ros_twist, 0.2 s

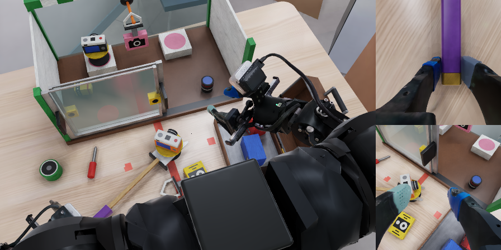R 271 -114 219, 73 47 -50, 55 -83 2, 45. L 166 229 25, 29 -52 -80, -88 -47 -2, 20. Camera -51 66 787, 45 -16 -88, -34 -94 0

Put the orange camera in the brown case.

right_twist: {linear: {x: 0.019, y: 0.071, z: -0.062}, angular: {x: -0.24, y: 0.24, z: 0.19}}
right_gripper: {position: 0.046}
left_twist: {linear: {x: 0.000, y: 0.000, z: 0.000}, angular: {x: 0.00, y: 0.00, z: 0.00}}
left_gripper: {position: 0.007}
